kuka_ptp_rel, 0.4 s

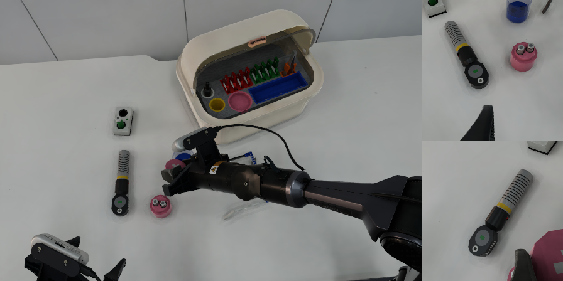R joints 52 108 -63 47 1 -20, 301 87 163, 41 63 -65, 51 -76 -41, 47. L joints -42 14 -16 11 49 -14, 131 236 217, 64 -38 -67, -51 -86 0, 89. Camera 9 43 896, 43 -5 -90, -11 -99 0

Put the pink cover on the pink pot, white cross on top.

R: PTP_REL {A1 7.95, A2 7.58, A3 2.76, A4 -12.36, A5 -17.52, A6 -7.21}
R: GRIP(42.2)
L: PTP_REL {A1 2.01, A2 -2.05, A3 -0.16, A4 -2.56, A5 2.74, A6 4.18}
L: GRIP(90.2)
